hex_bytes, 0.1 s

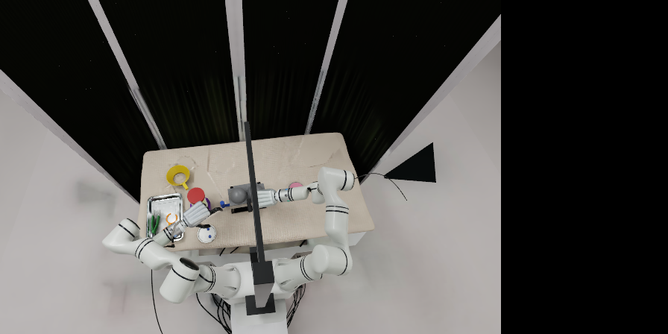R 41 1227 511, 0 100 -1, -99 0 -15, 37, tips -17 87 123, -34 118 149, -43 76 115, -55 77 96, -72 81 90. L -180 1155 419, 71 70 1, 60 -61 51, 90, tips 15 69 140, 28 143 154, 28 82 89, 43 83 79, 60 85 70. Camera 1340, -2 86 51, 100 2 0

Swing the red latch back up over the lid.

7FD7F7772800800800984800800800800800800800800800800800800800800800800800800800800800275800800800800800800800800800800800800800800800
